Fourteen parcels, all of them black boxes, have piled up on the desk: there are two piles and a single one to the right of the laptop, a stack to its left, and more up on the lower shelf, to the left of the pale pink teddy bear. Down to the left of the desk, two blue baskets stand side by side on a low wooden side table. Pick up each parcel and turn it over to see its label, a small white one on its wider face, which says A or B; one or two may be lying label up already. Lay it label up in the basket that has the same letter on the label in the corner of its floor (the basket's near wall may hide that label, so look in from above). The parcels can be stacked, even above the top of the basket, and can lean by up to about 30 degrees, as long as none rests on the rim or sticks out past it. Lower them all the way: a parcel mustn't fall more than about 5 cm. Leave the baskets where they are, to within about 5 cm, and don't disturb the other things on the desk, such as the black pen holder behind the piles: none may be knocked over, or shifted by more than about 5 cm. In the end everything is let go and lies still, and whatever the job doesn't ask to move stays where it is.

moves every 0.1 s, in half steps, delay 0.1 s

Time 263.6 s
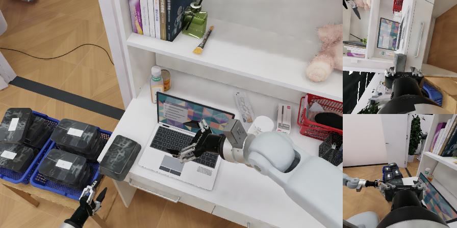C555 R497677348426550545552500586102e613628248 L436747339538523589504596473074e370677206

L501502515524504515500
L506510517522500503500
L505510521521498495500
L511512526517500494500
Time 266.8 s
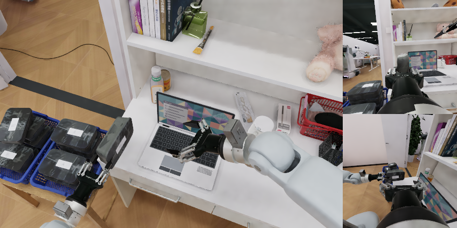C555 R497677348426550545552500586102e613628248 L443714354538500592592502462046e376682206

L498500501490500476490
L498498501496500489490
hold
hold
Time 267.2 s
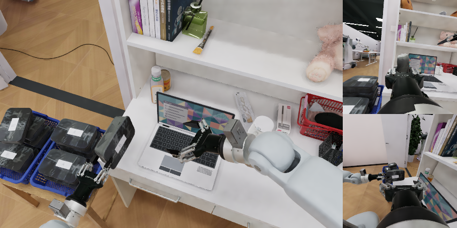C555 R497677348426550545552500586102e613628248 L443714354539500592592488462046e376682206

hold
L494500502499498498490
L492502503499498496490
L478504510496496487490
L461504517494494481490
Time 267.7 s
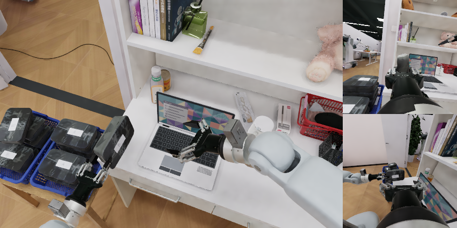C555 R497677348426550545552500586102e613628248 L441714354537500593592484463046e377682206

L447506524492490475490
L439506527489488472490
L436508528488486470490
L436508528489486468490
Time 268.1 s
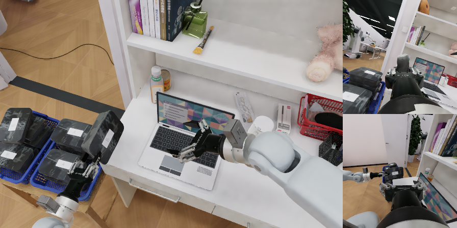C555 R497677348426550545552500586102e613628248 L428715360529500596588461474046e377683207

L435510526489488468490
L433508527488488470490
L434508529488486470490
L437506527489488468490
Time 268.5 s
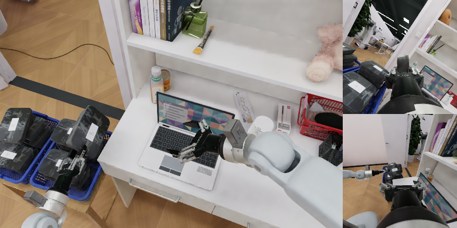C555 R497677348426550545552500586102e613628248 L416717365520502598579441485046e379684207

L437508527489488468490
L433508527488488470490
L433508527489490474490
L431508527491490480490
